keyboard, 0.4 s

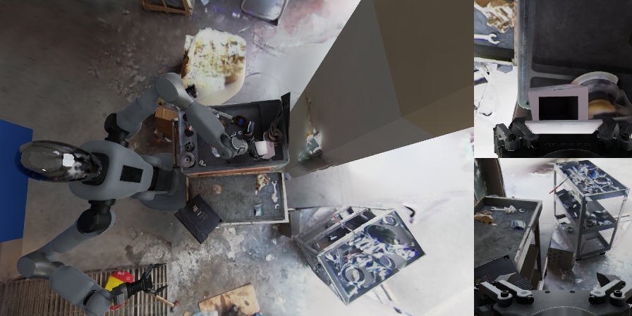R -364 1132 -405, 79 58 17, 21 0 -98, 102. L 132 1138 257, 61 78 15, -23 0 97, 84. Camera 1305, 0 98 18, 100 0 0

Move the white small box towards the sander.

L> a1 w3 x41
